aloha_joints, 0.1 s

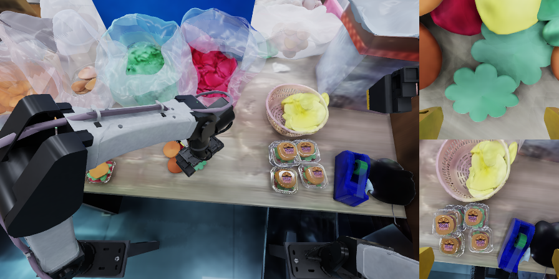R joints -12 77 97 -84 -5 -12, 274 -351 310, 44 0 -90, 3 -100 1, 94. L joints -47 120 86 -55 1 -91, 266 22 25, 0 -1 -100, 69 -72 1, 82. Camera 53 -3 569, 46 0 -89, 1 -100 1
[-0.825, 2.102, 1.493, -0.954, 0.017, -1.584, 0.87, -0.205, 1.345, 1.694, -1.470, -0.088, -0.211, 1.00]

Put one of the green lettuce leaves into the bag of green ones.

[-0.821, 2.110, 1.437, -0.915, 0.017, -1.580, 0.88, -0.205, 1.345, 1.694, -1.470, -0.088, -0.211, 1.00]
